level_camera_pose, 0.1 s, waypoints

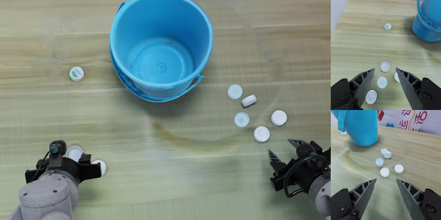R 244 1031 198, -32 70 64, 90 1 44, 47. L -197 1024 171, -6 86 51, 99 0 11, 51. Camera 1097, 0 97 26, 100 0 0
R561758299468570564590501544047 L451756293494586551599500511051

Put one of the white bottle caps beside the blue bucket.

R561759300468571563589500545046 L451757292495586550599500511050
